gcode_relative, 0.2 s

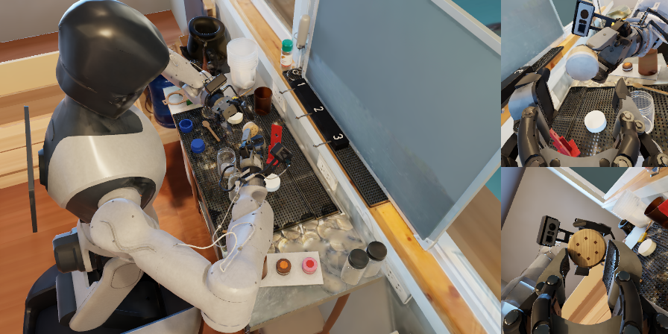R 388 -14 237, 33 91 25, 55 3 -84, 39. L 378 46 232, 27 -96 12, -91 -29 -29, 65. Camera 106 -749 1082, 22 58 -78, 93 -36 0

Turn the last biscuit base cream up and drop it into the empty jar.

T1 G91 G1 X0.0 Y0.0 Z0.0 A0.0 B0.0 C0.0 S0.0
T2 G91 G1 X3.5 Y-8.6 Z1.5 A0.0 B0.0 C0.0 S65.9
